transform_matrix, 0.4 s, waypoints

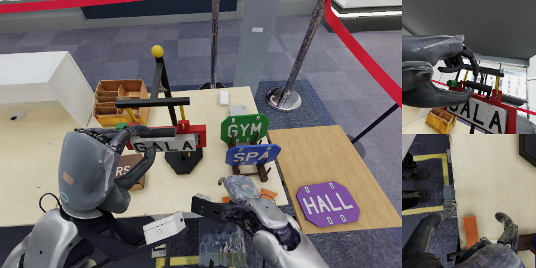R 389 -89 61, 6 25 -97, 100 -6 5, 76, tips 71 60 133, 64 162 132, 38 110 68, 21 117 74, -1 120 70. L 393 52 394, 81 -51 -29, -33 1 -94, 31, tips 54 -102 134, 42 -144 136, 17 -115 74, -1 -124 83, -22 -128 77. Camera 227 -36 638, 58 0 -82, -4 -100 -3
right matrix: 0.048 0.997 0.063 0.389 0.967 -0.063 0.247 -0.089 0.250 0.049 -0.967 0.061; gripper: 0.076; thumb: 0.071 0.060 0.133; index: 0.064 0.162 0.132; middle: 0.038 0.110 0.068; ring: 0.021 0.117 0.074; little: -0.001 0.120 0.070
left matrix: -0.489 -0.334 0.806 0.393 -0.858 0.014 -0.514 0.052 0.160 -0.942 -0.293 0.394; gripper: 0.031; thumb: 0.054 -0.102 0.134; index: 0.042 -0.144 0.136; middle: 0.017 -0.115 0.074; ring: -0.001 -0.124 0.083; little: -0.022 -0.128 0.077

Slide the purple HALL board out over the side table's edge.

right matrix: 0.049 0.997 0.063 0.389 0.967 -0.063 0.247 -0.089 0.250 0.049 -0.967 0.061; gripper: 0.078; index: 0.065 0.163 0.132
left matrix: -0.480 -0.339 0.809 0.382 -0.863 0.018 -0.504 0.065 0.156 -0.940 -0.302 0.396; gripper: 0.040; thumb: 0.055 -0.098 0.135; index: 0.043 -0.146 0.137
